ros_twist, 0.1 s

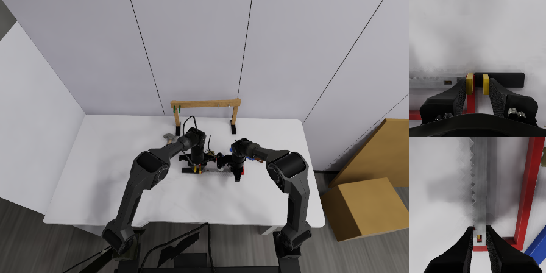R 310 -139 28, 0 0 -100, 100 -5 0, 17. L 322 37 38, -20 1 -98, 6 100 0, 32. Camera -120 3 1015, 53 0 -85, -1 -100 -1

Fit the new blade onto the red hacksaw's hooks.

right_twist: {linear: {x: -0.006, y: -0.003, z: -0.001}, angular: {x: 0.00, y: 0.00, z: 0.00}}
right_gripper: {position: 0.000}
left_twist: {linear: {x: 0.000, y: 0.000, z: 0.000}, angular: {x: 0.00, y: 0.00, z: 0.00}}
left_gripper: {position: 0.024}
